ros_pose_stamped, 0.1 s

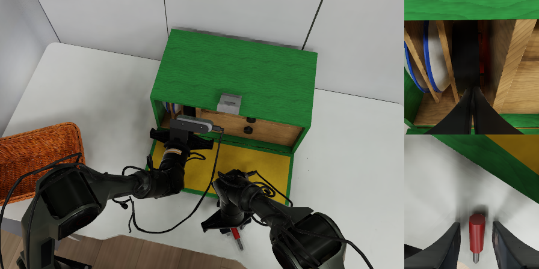R 208 -93 15, -20 -13 -97, 53 -85 1, 32. L 440 77 128, 92 -1 -40, -1 -100 0, 0. Camera 12 -48 990, 42 8 -91, 20 -98 0
right_pose: {position: {x: 0.2081, y: -0.0934, z: 0.0154}, orientation: {x: 0.955, y: 0.273, z: -0.114, w: 0.036}}
right_gripper: {position: 0.0323}
left_pose: {position: {x: 0.4396, y: 0.0769, z: 0.1283}, orientation: {x: 0.836, y: -0.005, z: 0.549, w: 0.000}}
left_gripper: {position: 0.0000}

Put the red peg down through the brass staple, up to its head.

right_pose: {position: {x: 0.2117, y: -0.0910, z: 0.0155}, orientation: {x: 0.956, y: 0.272, z: -0.106, w: 0.032}}
right_gripper: {position: 0.0281}
